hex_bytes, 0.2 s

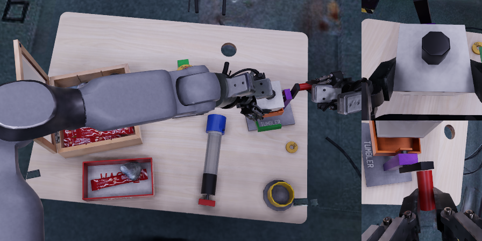R 337 996 392, -33 83 44, -13 -51 85, 19. L 226 1002 365, 66 72 22, 15 16 -98, 70. Camera 1165, 0 96 29, 100 0 0

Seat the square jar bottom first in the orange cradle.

800800800800800800FFF7FD802803800800800AAE
